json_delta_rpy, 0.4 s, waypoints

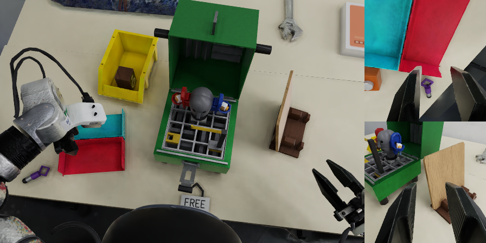R 232 -247 174, 81 56 -16, 57 -82 -1, 26. L 256 258 87, -15 1 -99, -87 -48 13, 27. Camera 81 -3 683, 40 4 -92, 11 -99 0

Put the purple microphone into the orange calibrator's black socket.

{"right": {"rotation": {"roll": -0.1, "pitch": 0.0, "yaw": 0.0}, "grip": 0.33}, "left": {"position": {"x": -46.9, "y": 89.1, "z": -30.8}, "rotation": {"roll": 20.9, "pitch": 4.6, "yaw": 6.6}}}
